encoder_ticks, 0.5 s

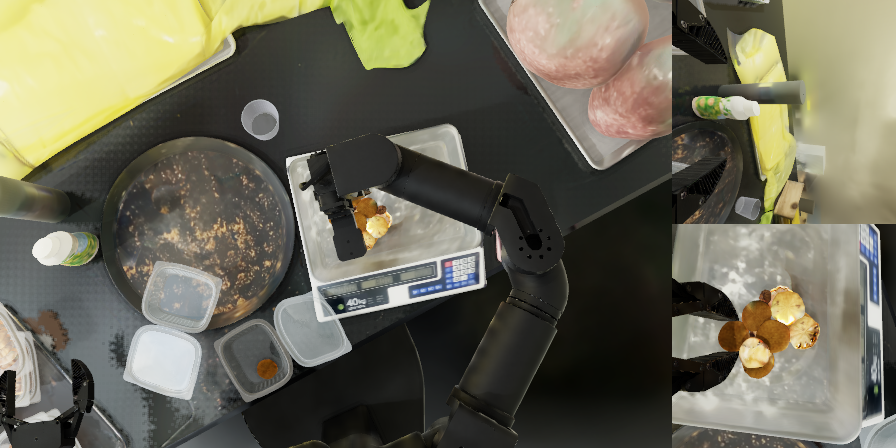R joints -91 -53 99 -95 11 -37 84, 422 -259 117, -4 -15 -99, 17 97 -15, 38. L joints 26 12 52 -159 36 60 -31, 372 336 272, 93 -26 -27, -26 -97 2, 105. Camera 319 -188 1396, 5 -2 -100, -42 -91 0
1014,1440,3174,967,2175,1624,3006,38,2342,2183,2635,240,2459,2736,1692,105

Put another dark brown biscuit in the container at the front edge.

967,1384,3146,925,2109,1600,3026,31,2342,2183,2635,240,2459,2736,1692,105
